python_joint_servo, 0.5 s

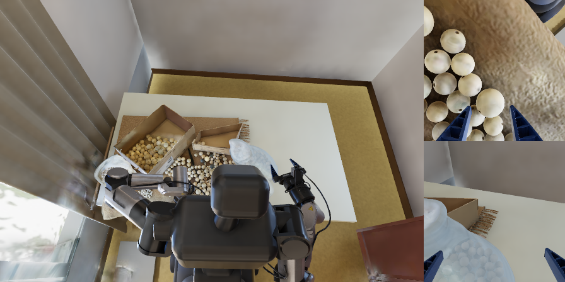R joints 30 -13 -29 -132 96 -46 32, 334 -305 236, 92 29 -28, 31 -95 2, 101. L joints -48 61 -78 -129 -129 -74 -39, 200 186 45, -3 -2 -100, -72 70 1, 37. Camera -102 42 1315, 46 0 -89, 2 -100 1
right.servo_j([0.530, -0.224, -0.500, -2.310, 1.672, -0.802, 0.565])
right.gripper.move(0.101)
left.servo_j([-0.831, 1.071, -1.356, -2.258, -2.258, -1.299, -0.678])
left.gripper.move(0.037)

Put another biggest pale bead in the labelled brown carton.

left.servo_j([-0.854, 1.064, -1.403, -2.227, -2.270, -1.260, -0.687])
